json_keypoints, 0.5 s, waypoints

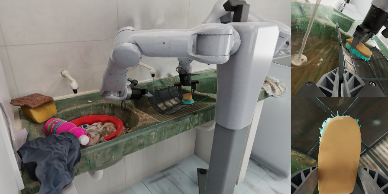R 330 -54 17, -6 -12 -99, 56 82 -14, 51. L 389 169 46, 2 -94 -33, -87 -18 46, 3. Camera -433 753 454, 77 -51 -38, -55 -83 0
{"right": {"points": [337.8, -38.8, 136.1, 310.2, -82.7, 22.2, 349.8, -24.4, 12.4]}, "left": {"points": [387.3, 281.7, 85.3, 379.1, 166.5, 51.0, 399.2, 170.6, 40.3]}}

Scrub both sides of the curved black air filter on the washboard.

{"right": {"points": [327.7, -6.8, 138.1, 310.4, -34.9, 21.6, 328.3, -8.3, 17.0]}, "left": {"points": [387.2, 282.1, 85.3, 380.4, 167.0, 50.4, 397.7, 170.5, 41.1]}}
